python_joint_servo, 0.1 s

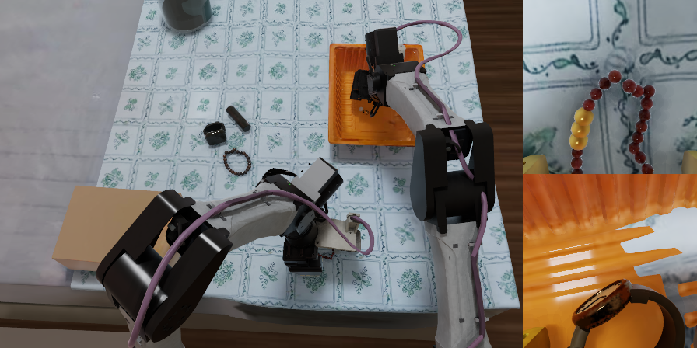R joints 9 147 121 -32 12 17, 610 -161 18, 54 -11 -83, -20 -98 1, 69. L joints -40 105 58 -33 12 51, 238 -13 13, -1 -26 -97, -100 4 0, 61. Camera -29 20 842, 46 8 -89, 6 -100 -6
right.servo_j([0.164, 2.571, 2.117, -0.556, 0.204, 0.303])
right.gripper.move(0.069)
left.servo_j([-0.697, 1.838, 1.014, -0.582, 0.205, 0.893])
left.gripper.move(0.061)

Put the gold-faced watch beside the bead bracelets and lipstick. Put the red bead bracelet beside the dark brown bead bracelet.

right.servo_j([0.162, 2.577, 2.121, -0.561, 0.208, 0.311])
left.servo_j([-0.697, 1.845, 1.009, -0.570, 0.195, 0.896])
left.gripper.move(0.060)
